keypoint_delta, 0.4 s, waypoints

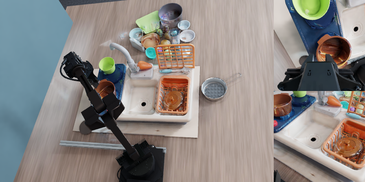R -371 772 511, 8 100 -4, 89 -9 -44, 26. Camera 976, -22 84 50, 97 25 0

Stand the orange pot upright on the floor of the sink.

R496506498497500505504499499
